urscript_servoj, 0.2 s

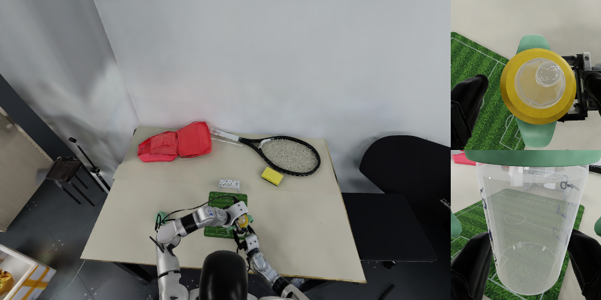R joints -21 -44 49 -3 38 -20 -15, 315 -61 47, 88 48 -7, 48 -88 2, 59. L joints -96 39 -61 6 -90 61 3, 319 -56 138, 29 -59 -75, -89 -46 2, 81. Camera -45 6 1042, 63 2 -78, 6 -100 2
servoj([-0.3663, -0.7634, 0.8481, -0.0528, 0.6578, -0.3458, -0.2638]) # right
rq_move(71) # right
servoj([-1.6767, 0.6875, -1.0693, 0.0981, -1.5689, 1.0614, 0.0489]) # left
rq_move(4) # left

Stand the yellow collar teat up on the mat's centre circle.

servoj([-0.3998, -0.8212, 0.8568, 0.0207, 0.7457, -0.4171, 0.0190]) # right
rq_move(199) # right
servoj([-1.6977, 0.7728, -1.1530, 0.0576, -1.2716, 0.9593, -0.3900]) # left
rq_move(0) # left
